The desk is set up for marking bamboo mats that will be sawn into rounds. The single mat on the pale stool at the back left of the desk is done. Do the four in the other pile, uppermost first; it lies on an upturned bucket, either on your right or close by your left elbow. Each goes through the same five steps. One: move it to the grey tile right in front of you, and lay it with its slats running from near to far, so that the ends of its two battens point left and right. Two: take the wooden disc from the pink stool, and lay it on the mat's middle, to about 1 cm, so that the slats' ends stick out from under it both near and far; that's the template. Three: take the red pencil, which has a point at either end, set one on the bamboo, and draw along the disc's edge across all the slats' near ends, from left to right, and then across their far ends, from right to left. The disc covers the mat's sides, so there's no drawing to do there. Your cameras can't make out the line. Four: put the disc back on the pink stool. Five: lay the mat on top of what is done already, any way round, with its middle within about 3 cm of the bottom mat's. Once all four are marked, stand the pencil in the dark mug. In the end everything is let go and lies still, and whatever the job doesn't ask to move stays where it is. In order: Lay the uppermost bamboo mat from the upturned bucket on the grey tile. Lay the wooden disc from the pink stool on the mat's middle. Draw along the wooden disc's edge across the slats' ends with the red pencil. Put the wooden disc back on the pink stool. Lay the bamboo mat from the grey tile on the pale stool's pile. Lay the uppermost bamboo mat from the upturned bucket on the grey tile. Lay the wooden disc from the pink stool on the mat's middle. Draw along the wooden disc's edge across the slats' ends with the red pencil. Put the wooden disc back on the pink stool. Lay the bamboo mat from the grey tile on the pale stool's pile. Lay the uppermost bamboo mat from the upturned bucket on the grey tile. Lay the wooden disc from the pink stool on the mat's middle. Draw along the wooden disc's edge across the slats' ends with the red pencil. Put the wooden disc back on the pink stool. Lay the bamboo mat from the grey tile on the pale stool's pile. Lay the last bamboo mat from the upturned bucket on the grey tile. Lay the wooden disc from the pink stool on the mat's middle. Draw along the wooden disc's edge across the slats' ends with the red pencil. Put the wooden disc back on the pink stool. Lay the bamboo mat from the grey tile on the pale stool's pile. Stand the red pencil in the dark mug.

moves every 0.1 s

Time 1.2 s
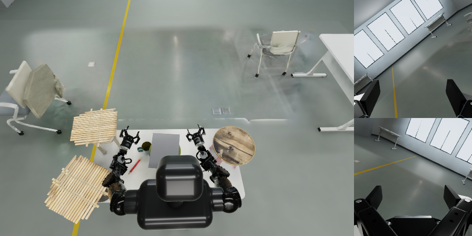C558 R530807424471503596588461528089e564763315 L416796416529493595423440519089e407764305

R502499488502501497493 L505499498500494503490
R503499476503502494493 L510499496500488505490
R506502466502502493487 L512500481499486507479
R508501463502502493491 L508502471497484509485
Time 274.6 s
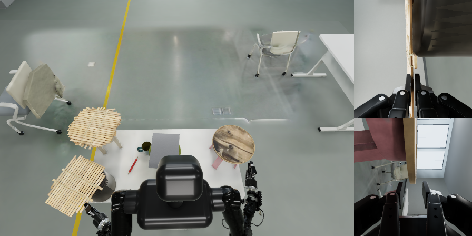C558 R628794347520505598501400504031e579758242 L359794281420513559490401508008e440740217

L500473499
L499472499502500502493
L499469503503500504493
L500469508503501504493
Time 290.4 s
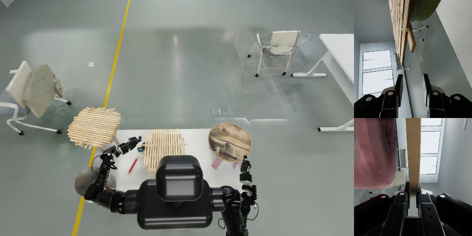C558 R615785355513498599502400498011e575759242 L433793391570527566522404516033e389756289

R463497508501490501490 L485516494491497516510
R463497508501490501490 L487516492491498515505e487484497
R463497508500490501490e505496497 L487517491492499516508e488484498
R463497507500490501490e507495498 L486517491493500517506
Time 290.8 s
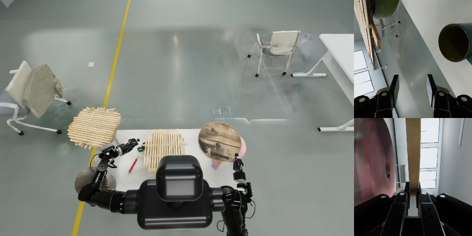C558 R600783358500497600504400497011e575759241 L428801387559551562543414529043e385750287

R464497507500490500490 L488517490495502516509
R464498507500490499490 L488519489495503517506
R463498508500489500490 L488521489496504517505
R463498509500489500490 L490521490497505516500
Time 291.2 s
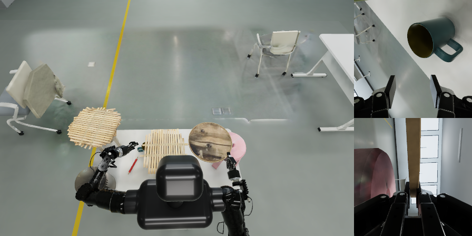C558 R588783360488497599504400498011e577758241 L424808383549566556561427532051e383748287

R462498509500489500490 L491523491497507516500
R462498508500489500490 L492522492498509515500
R462498508500489500490 L493522493498510514500
R463498508500489500490 L494522492498511513500
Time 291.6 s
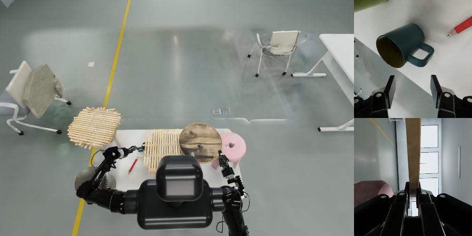C558 R571782363472498596504400499011e578759243 L419820378538580546581447525052e384747290

R462498508501488500490 L496520492499511512500
R462498508501488500490 L496520492499512512500
R462499508500489500490 L498519491499513512500
R463500507500489500490 L498517492499513511500
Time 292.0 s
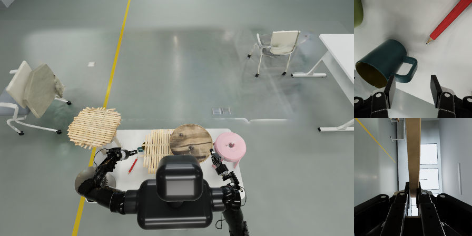C558 R557782366457497590504400499011e579762247 L417829374530587538593463510052e385747293

R462499506501489500490e508505515 L498517491499513511500
R463500507500489500490e508505516 L498516491499513511500
R463500507500489499490 L499515491498514510500
R463499506500489500490 L498515492498514510500
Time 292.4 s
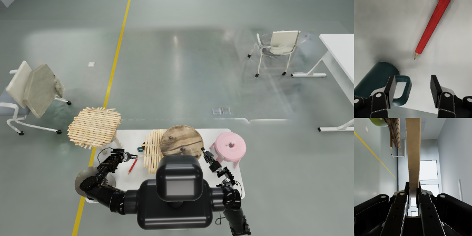C558 R542782368444497583504400500011e581764253 L416836369522593530597479492052e386747296

R462500505500489500490 L498514493498514510500
R464500505500490499490 L499513492498514509500
R476499504500494499490 L501507497499508505500
R480499504501495500490 L501506497499507504500
